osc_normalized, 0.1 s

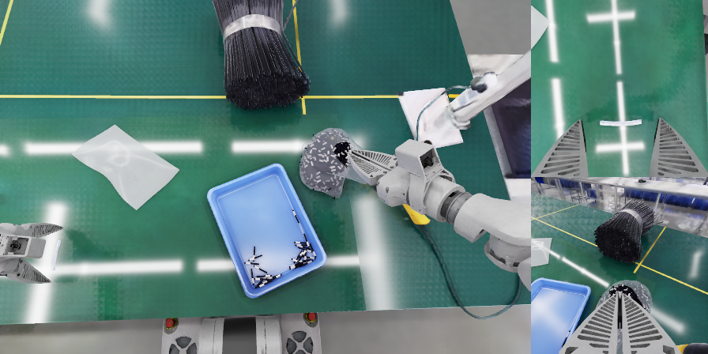R 682 -277 200, 64 39 -66, 54 -84 2, 3. L 502 467 27, 0 -7 -100, -100 5 0, 119. Camera 423 -32 834, 32 -6 -95, -4 -100 5

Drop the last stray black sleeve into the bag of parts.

[0.010, -0.007, -0.006, 0.008, -0.007, -0.016, 0.99, 0.000, 0.000, 0.000, 0.000, 0.000, 0.000, -1.00]
